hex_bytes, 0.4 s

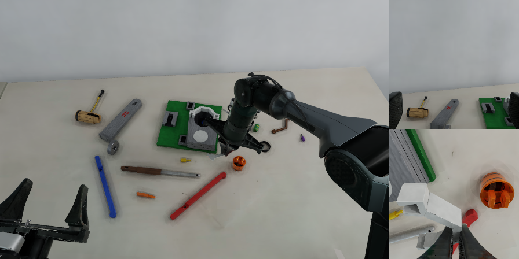R 88 627 358, -16 98 -9, 87 9 -49, 7. L -253 446 172, 10 -5 99, 99 3 -10, 100. Camera 714, 0 83 56, 100 0 0

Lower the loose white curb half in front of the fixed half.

8876877A39067A4B7AFFF800800800800800800000
